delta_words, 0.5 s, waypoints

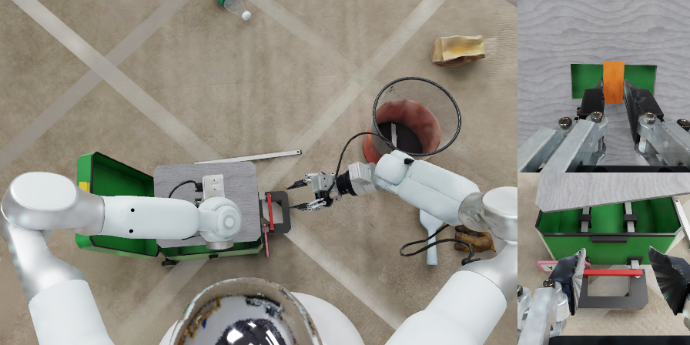R 87 1246 325, -83 56 -7, -9 -1 100, 51. L -138 1242 307, -19 92 33, 98 16 10, 16. Camera 1425, 0 95 30, 100 0 0

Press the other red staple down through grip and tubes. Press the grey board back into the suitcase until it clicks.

R away 1 tipaway 0 open 1 L down 16 near 8 tipaway 0 close 16
